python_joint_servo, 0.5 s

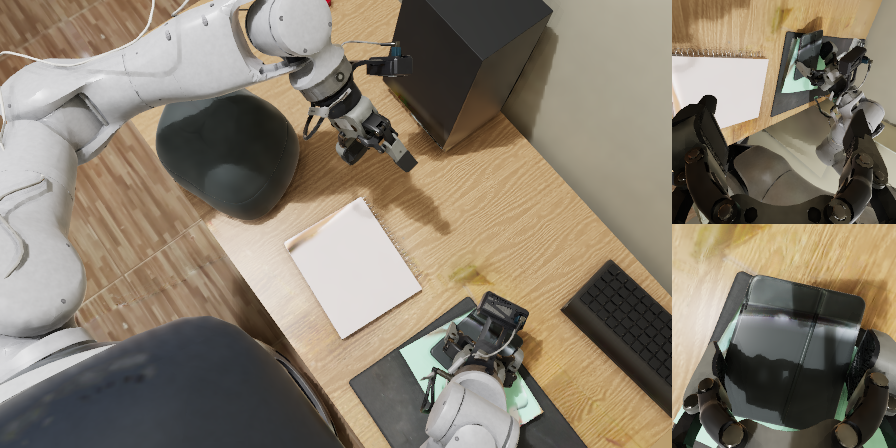R joints -78 -80 68 -107 -83 0 71, 440 -104 39, 54 21 -82, 41 -91 4, 108. L joints 43 -36 -59 -95 -21 34 -71, 452 202 233, 18 -68 -71, 18 -68 71, 100. Camera 210 4 974, 16 21 -96, 80 -60 0
right.servo_j([-1.356, -1.402, 1.190, -1.864, -1.441, -0.001, 1.246])
right.gripper.move(0.108)
left.servo_j([0.758, -0.627, -1.031, -1.654, -0.369, 0.586, -1.241])
left.gripper.move(0.100)

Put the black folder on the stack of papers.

right.servo_j([-1.267, -1.365, 1.173, -1.776, -1.322, -0.192, 1.225])
right.gripper.move(0.105)
